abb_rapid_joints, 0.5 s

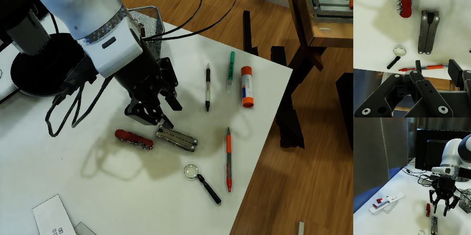R joints 15 73 48 -65 -16 114 -115, 573 -427 87, 24 49 -84, -95 31 -9, 44. Camera 811 -398 544, -46 -4 -89, -8 100 0
MoveAbsJ [15.3,73.2,47.6,-65.3,-15.6,113.7,-115.5], vmax, fine, tool0;
g_MoveTo 43.8;

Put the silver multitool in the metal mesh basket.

MoveAbsJ [15.9,76.3,48.2,-60.6,-15.5,112.8,-116.2], vmax, fine, tool0;
g_MoveTo 44.2;
